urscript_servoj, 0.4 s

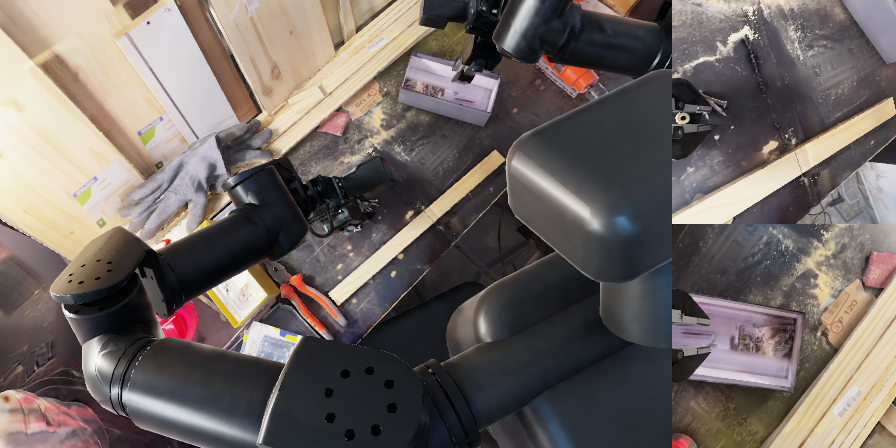R joints -41 -39 55 -107 2 88 56, 442 -213 95, 9 13 -99, 82 -57 0, 18. L joints -62 48 -106 -112 34 29 -23, 301 58 19, -6 -54 -84, -99 11 0, 10. Camera 63 232 956, 24 -12 -96, -44 -90 0
servoj([-0.7212, -0.6788, 0.9661, -1.8698, 0.0401, 1.5354, 0.9830]) # right
rq_move(212) # right
servoj([-1.0765, 0.8322, -1.8413, -1.9508, 0.5931, 0.5100, -0.3937]) # left
rq_move(230) # left

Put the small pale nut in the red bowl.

rq_move(210) # right
servoj([-1.2123, 0.9025, -1.8410, -2.1593, 0.6464, 0.7911, -0.4170]) # left
rq_move(255) # left
